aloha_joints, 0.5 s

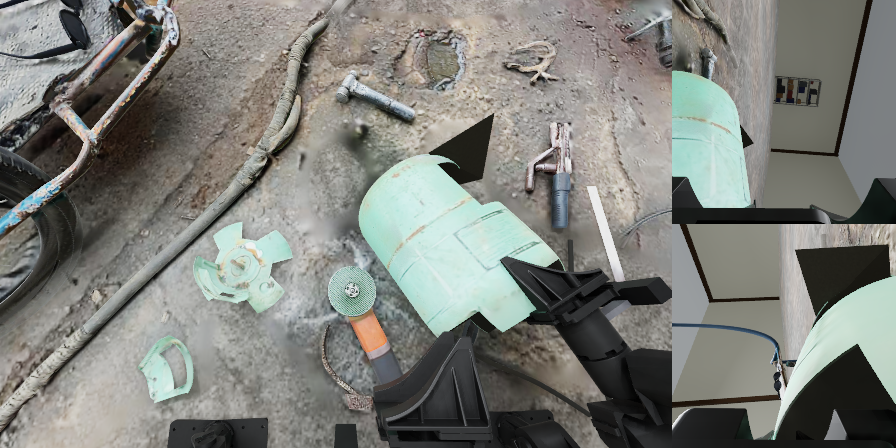R joints 9 55 37 14 -18 91, 322 -162 294, 89 45 -7, -8 0 -100, 16. L joints -80 87 66 19 -80 -97, 228 -59 341, 100 0 -1, 1 7 100, 47. Camera 285 95 678, 25 -5 -97, -1 -100 4
[-1.394, 1.513, 1.145, 0.325, -1.392, -1.688, 0.64, 0.162, 0.958, 0.645, 0.239, -0.306, 1.588, 0.22]

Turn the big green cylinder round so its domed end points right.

[-1.394, 1.513, 1.145, 0.327, -1.392, -1.688, 0.65, 0.165, 0.943, 0.665, 0.282, -0.340, 1.608, 0.00]
